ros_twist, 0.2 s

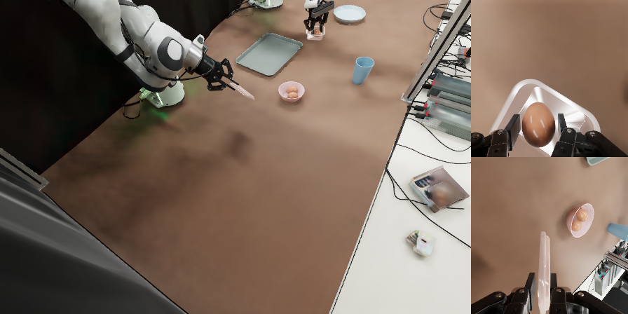R 367 -489 205, 57 42 -71, 25 74 63, 20. L 415 291 33, 21 8 -97, -60 -78 -19, 48. Camera 853 -1124 863, -36 44 -82, 83 55 -8

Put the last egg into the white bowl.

right_twist: {linear: {x: 0.000, y: 0.000, z: 0.000}, angular: {x: 0.00, y: 0.00, z: 0.00}}
right_gripper: {position: 0.000}
left_twist: {linear: {x: 0.000, y: 0.000, z: 0.000}, angular: {x: 0.04, y: 0.02, z: 0.00}}
left_gripper: {position: 0.009}
